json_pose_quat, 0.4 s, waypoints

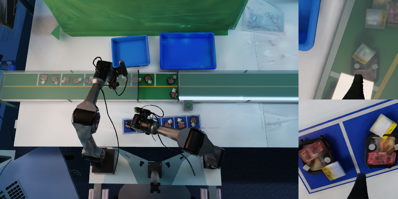R 142 70 60, -1 -2 -100, -24 -97 2, 57. L 399 233 92, 5 0 -100, -94 -34 -5, 60. Camera 13 2 1231, 24 3 -97, 2 -100 -2
{"right": {"position": [0.142, 0.070, 0.060], "rotation": [0.009, 0.993, -0.120, -0.003], "gripper": 0.057}, "left": {"position": [0.399, 0.233, 0.092], "rotation": [0.016, -0.817, 0.576, -0.021], "gripper": 0.060}}

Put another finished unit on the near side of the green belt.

{"right": {"position": [0.150, 0.070, 0.026], "rotation": [0.009, 0.992, -0.124, -0.007]}, "left": {"gripper": 0.061}}
